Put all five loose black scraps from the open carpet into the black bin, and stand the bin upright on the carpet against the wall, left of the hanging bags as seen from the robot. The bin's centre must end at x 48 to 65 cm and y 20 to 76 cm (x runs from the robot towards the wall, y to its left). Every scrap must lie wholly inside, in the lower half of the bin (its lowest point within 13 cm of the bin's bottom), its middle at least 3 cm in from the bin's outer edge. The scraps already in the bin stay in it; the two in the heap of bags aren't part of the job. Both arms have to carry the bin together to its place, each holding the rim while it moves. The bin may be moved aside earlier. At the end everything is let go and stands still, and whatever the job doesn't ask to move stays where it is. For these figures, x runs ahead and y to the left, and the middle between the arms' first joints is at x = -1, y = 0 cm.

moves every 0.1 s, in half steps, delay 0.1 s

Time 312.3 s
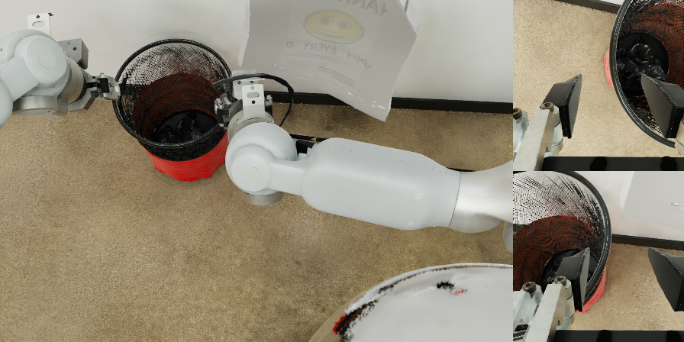C570 R492718367486570570599508511054e587653290 L429716365504594535599491512054e386608266

R513460411 L473456417
R510470431 L476466429
R505476446 L485474445
R502488472 L494486470
R499496488 L499496490
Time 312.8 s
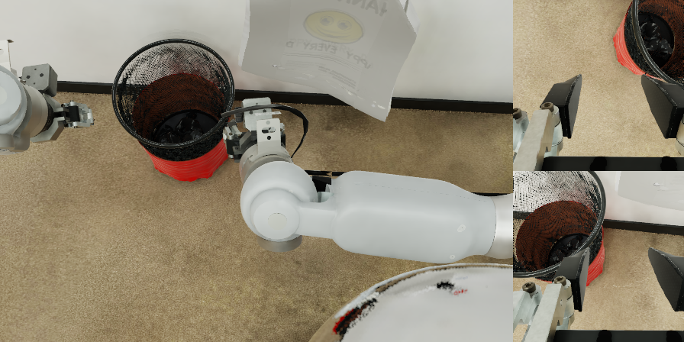C570 R496710351485570569599509512054e596655286 L423707349504594535599491512054e378605249

hold
hold
hold
hold
hold
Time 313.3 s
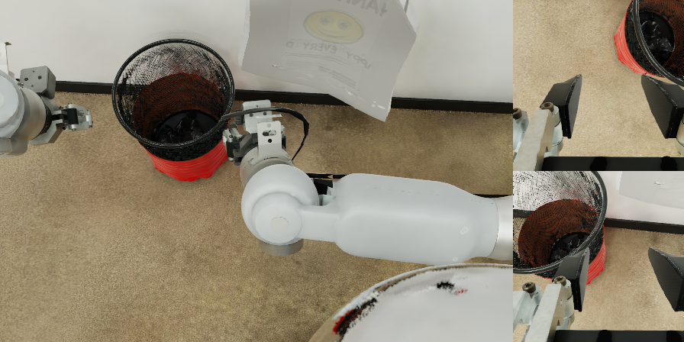C570 R496709350485570569599509512054e596655286 L422707348504594535599491512054e378605247

hold
hold
hold
hold
hold
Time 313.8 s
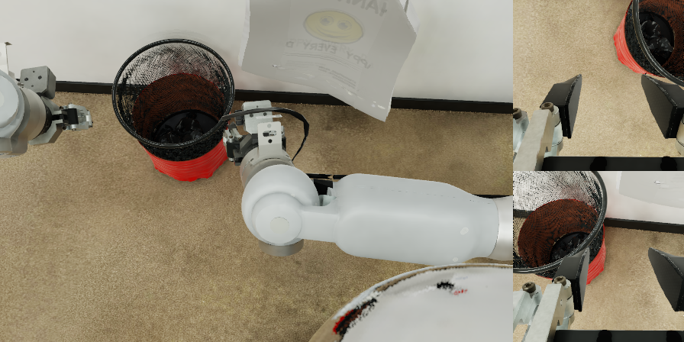C570 R496710350485570569599509512054e596655286 L423707348505593535599491512054e378605247

hold
hold
hold
hold
hold
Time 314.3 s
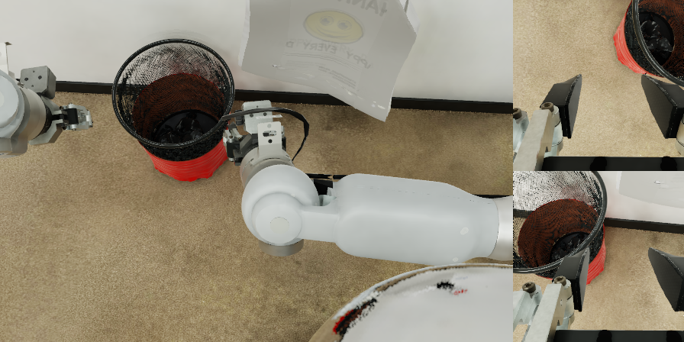C570 R496710350485570569599509512054e596655286 L423707348505593535599491512054e378605247

done
